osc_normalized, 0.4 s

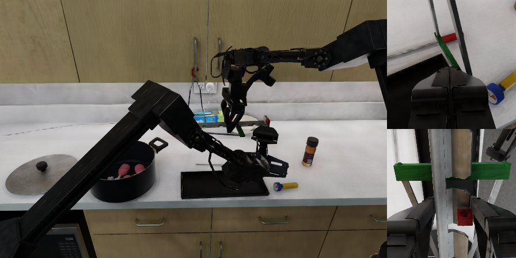R 475 -87 243, 0 0 -100, -100 -2 0, 33. L 460 -203 113, 82 -36 -45, -41 -91 -1, 0. Camera -189 44 591, 88 -3 -47, -3 -100 0

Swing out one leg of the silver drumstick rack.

[0.000, 0.000, 0.000, 0.000, 0.000, 0.000, 1.00, 0.002, 0.002, 0.001, -0.002, 0.003, -0.001, 1.00]
